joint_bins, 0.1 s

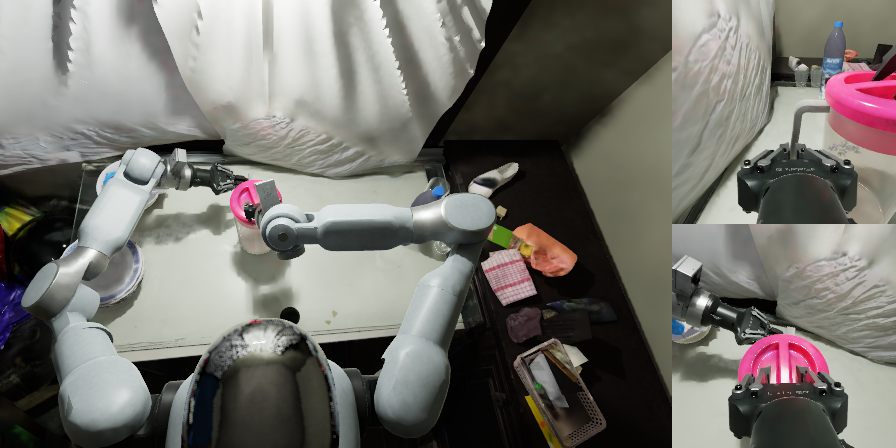R joints 29 62 -70 117 136 -11 69, 503 31 247, 63 21 -75, 32 -95 0, 37. L joints 18 -54 19 -59 -32 7 66, 612 49 154, 15 -89 -42, -99 -16 0, 9. Camera 7 -6 1165, 41 -17 -89, -7 -99 15

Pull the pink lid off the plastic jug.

130 129 125 127 128 129 126 92 128 128 128 128 128 128 128 0
